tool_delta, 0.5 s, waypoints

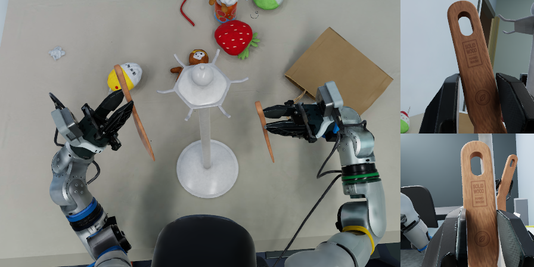R 108 593 286, -91 -38 -15, -19 7 98, 26. L -140 572 317, 69 -53 50, 50 -16 -85, 28. Camera 869, -2 91 40, 100 2 0

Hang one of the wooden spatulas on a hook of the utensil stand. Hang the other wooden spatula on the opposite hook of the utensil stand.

R545515520503524500474 L516552521456508507472
